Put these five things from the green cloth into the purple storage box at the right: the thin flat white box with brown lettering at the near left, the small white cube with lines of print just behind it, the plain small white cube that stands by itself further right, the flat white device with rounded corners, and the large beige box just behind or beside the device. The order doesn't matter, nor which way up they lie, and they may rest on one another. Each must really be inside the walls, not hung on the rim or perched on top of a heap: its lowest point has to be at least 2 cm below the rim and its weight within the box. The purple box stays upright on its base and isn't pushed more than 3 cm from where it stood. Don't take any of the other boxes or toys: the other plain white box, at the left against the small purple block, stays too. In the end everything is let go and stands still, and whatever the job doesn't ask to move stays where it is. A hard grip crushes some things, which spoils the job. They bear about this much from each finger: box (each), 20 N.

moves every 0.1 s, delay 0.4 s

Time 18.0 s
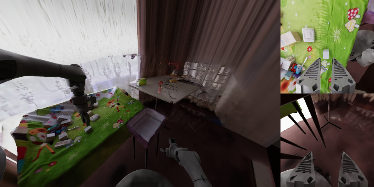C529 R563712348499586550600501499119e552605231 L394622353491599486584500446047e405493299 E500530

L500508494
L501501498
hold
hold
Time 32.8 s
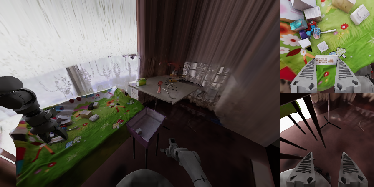C529 R563712348499586550600501499119e552605231 L360630326500600499597500526088e381503265 E500530

L482476523498511510500e510483521
L486473530497516512500e515480528
L495474538496520514500e520480535
L511474552497524514500e526481541
L531481562496527513500e532487548
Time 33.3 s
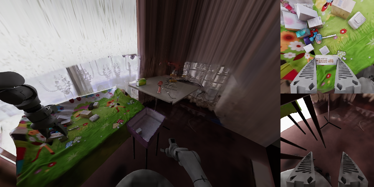C529 R563712348499586550600501499119e552605231 L356623332494600502598506520088e383500267 E500530

L555491569495531511500e538495554
L581509564492534509500e544505557
L607526555491536506500e548515557
L629541541491537502500e550525553
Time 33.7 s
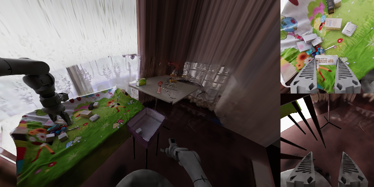C529 R563712348499586550600501500119e552605231 L357611352476597505597524491088e391492281 E500530

L645552523490536498500e551533547
L655557503490535495500e551539541
L594540491493521497500e531527524
L593537479493519495500e530528519
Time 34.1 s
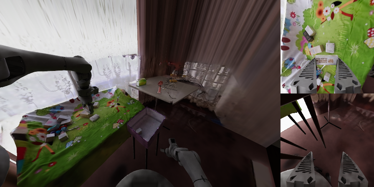C529 R563712348499586550600501499119e552605231 L393612381471595512579531447088e408494302 E500530

L623536474493523491500e537535519
L640540454490525489500e542541518
L622533447491522489500e537539513
L599524449492517490500e529533508
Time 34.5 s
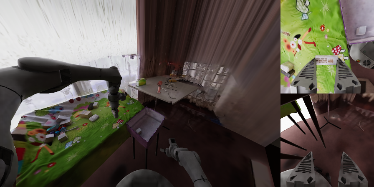C529 R563712348499586550600501499119e552605231 L443627384482597513553521418088e425506315 E500530

L572515459494512493500e522525504
L542509473496508496500e514515502
L517505487498504498500e505507501
L505502495
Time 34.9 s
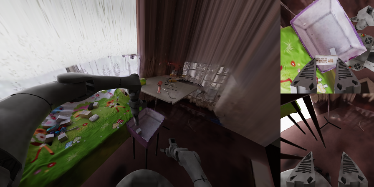C529 R563712348499586550600501499119e552605231 L493638370500600506528506404088e437518321 E500530

L503501498
L502501499
L502501499
L501501499
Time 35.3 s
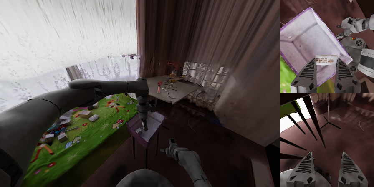C529 R563712348499586550600501499119e552605231 L507641362506600501520500402088e443523322 E500530

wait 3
L502508497500501501500e505502500
L506527491498504502500e517504501
L509546486497506503500e531506501
L509552491498507503500e539506499
L506548502501507503500e540505497
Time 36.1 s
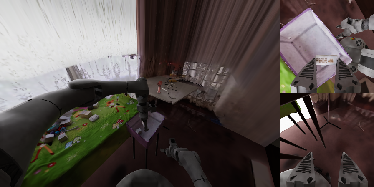C529 R563712348499586550600501499119e552605231 L508642361506600501519500402088e444524322 E500530

L504536511503505502500e534504496
L504520512504503500500e522502496
L504505509e509499498
L503498506
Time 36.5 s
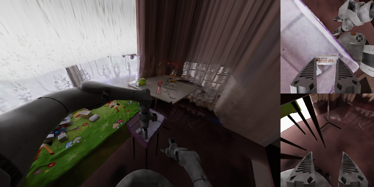C529 R563712348499586550600501499119e552605231 L509662356501600497511497401087e454527322 E500530

L501498504
L501499503
L500499503
L500499502
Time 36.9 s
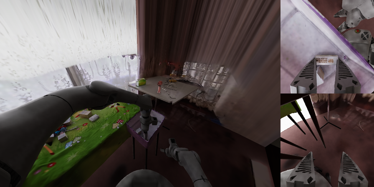C529 R563712348499586550600501499119e552605231 L509670358500600500507500400088e462528321 E500530

L500499502
hold
hold
L500500500500500500520
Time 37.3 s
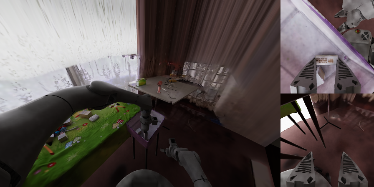C529 R563712348499586550600501499119e552605231 L510669359500600500507500400088e462528321 E500530

L500501500500500500520
L500501500500500500512
hold
hold
hold
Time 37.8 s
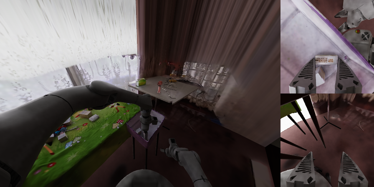C529 R563712348499586550600501499119e552605231 L510669359500600500507500400100e462528321 E500530

L494484506498498498500e491489502
L483444517495493493500e465464504
L477408526494491488500e443443500
L480415525497492489500e450449495
L489456514500496495500e475474496
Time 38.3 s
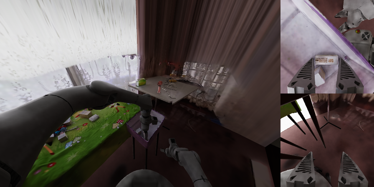C529 R563712348499586550600501499119e552605231 L509668359500600500507500400106e460525321 E500530

L497487504
L500498499
hold
hold
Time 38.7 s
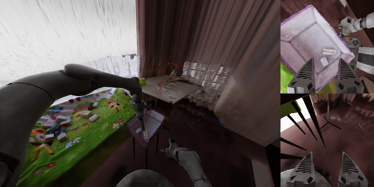C529 R563712348499586550600501500119e552605231 L503641366513599494516492402106e446511321 E500530

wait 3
L486499507501499501500e495498499
L450495524503495505500e484491497
L402488542505491509500e470483492
L359477550507486512500e455476486
L328465542508482513500e443472477
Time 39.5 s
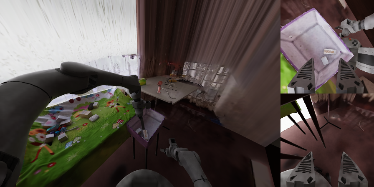C529 R563712348499586550600501499119e552605231 L502640367514599494517492402106e443508320 E500530

L393474522505488507500e463481483
L390472504503487505500e461483477
L345473479501482508500e446483465
L393478485502486505500e461488473
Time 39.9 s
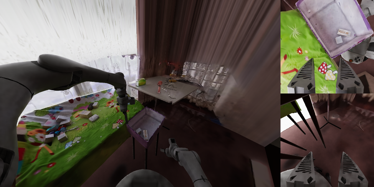C529 R563712348499586550600501499119e552605231 L456635381498600501531502405106e432503317 E500530

L409484468500487502500e463492469
L387493437496484502500e454497458
L394501420496482499500e450502451
L429510424496485496500e460506455
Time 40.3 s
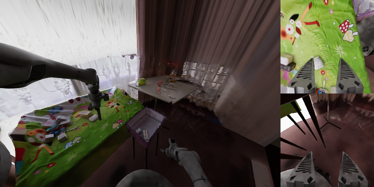C529 R563712348499586550600501499119e552605231 L406626380486599502547508412106e415496308 E500530

L460513440496490495500e472509466
L482510464498494496500e484507479
L494504487500497498500e493503491
hold
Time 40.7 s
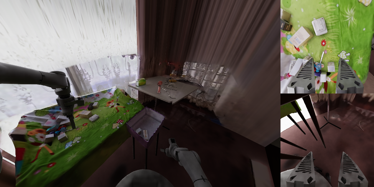C529 R563712348499586550600501500119e552605231 L361625352484598492566505425106e397496292 E500530

hold
hold
hold
L500501501500500500460
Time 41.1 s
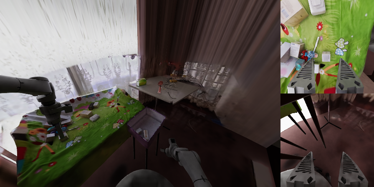C529 R563712348499586550600501499119e552605231 L354628339489599488572500431106e390498284 E500530

L499501500500500500460
L499502499500500500469
L499501499500500500494
hold
hold
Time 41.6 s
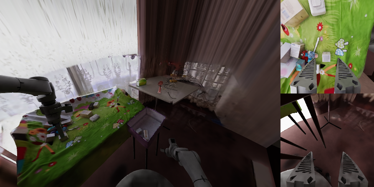C529 R563712348499586550600501499119e552605231 L354628339489599488572500431075e390498284 E500530

hold
L499512501e500506504
L498533500e501517511
L499541494e501521512
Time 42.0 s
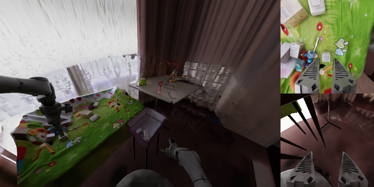C529 R563712348499586550600501499119e552605231 L354629339489599488572500430057e390499284 E500530

L499526491e500513507
L501509495
L502502500
hold
hold
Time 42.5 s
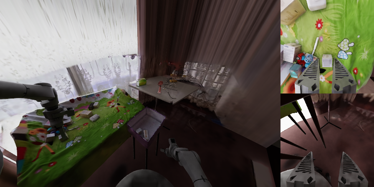C529 R563712348499586550600501499119e552605231 L353638340488599489572501430057e390503287 E500530

hold
hold
hold
hold
L500500500500500500495
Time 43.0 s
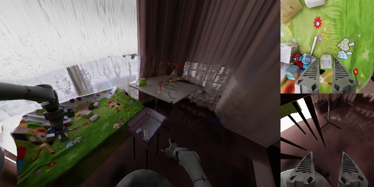C529 R563712348499586550600501499119e552605231 L353640339489599488572500430057e390504287 E500530

L500501500500500500495
L500501500500500500495
L500500500500500500495
L500500500500500500495
L500500500500500500495
L500500500500500500495
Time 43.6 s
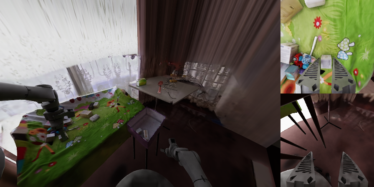C529 R563712348499586550600501499119e552605231 L353640339489599488572500431051e390504287 E500530

L500500500500500500495
L500500500500500500495
L500500500500500500495
L500500500500500500495
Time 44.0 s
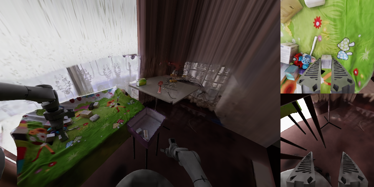C529 R563712348499586550600501499119e552605231 L353640339489599488572500431043e390504287 E500530

L500500500500500500495
L508497509501503499495e502498502
L532488532502511498508e509492510
L569476558502523497500e520485521
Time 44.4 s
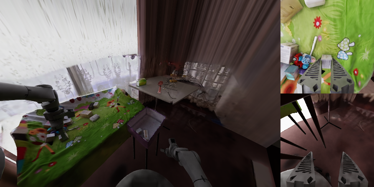C529 R563712348499586550600501499119e552605231 L353640339489599488572500431039e390504287 E500530

L606469570501535496500e531480529
L637467564500543495500e540479534
L660469544498549495500e548479535
L599484517497531498500e531489521
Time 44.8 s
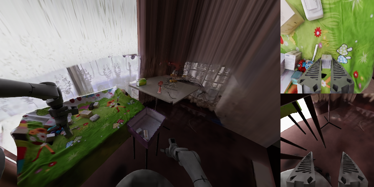C529 R563712348499586550600501499119e552605231 L363636348490599492564500423039e394502290 E500530

L601487498496532499500e534491520
L636483485495543499500e546489522
L651483465494550499500e553489522
L621491449494543500500e547494517
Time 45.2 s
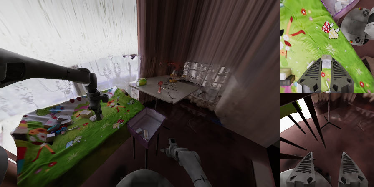C529 R563712348499586550600501499119e552605231 L416623372495600498513498401039e409493302 E500530

L586494451495533501500e536496511
L549498466497521501500e523499506
L517501485499509501500e509500502
L502501496
